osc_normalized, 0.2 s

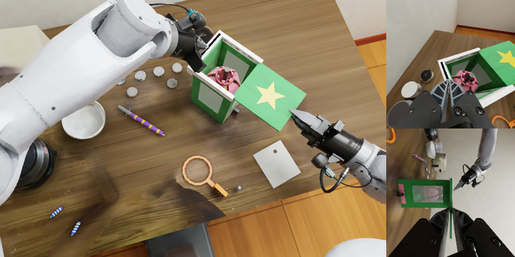R 297 -343 207, 80 60 0, 0 0 100, 4. L 496 -187 227, 18 -64 -75, -97 -26 0, 0. Camera 142 -34 870, 26 -11 -96, -27 -96 4

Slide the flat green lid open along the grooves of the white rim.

[0.000, 0.000, 0.000, 0.000, 0.000, 0.000, 1.00, -0.039, -0.045, 0.111, 0.067, 0.014, -0.001, 0.54]
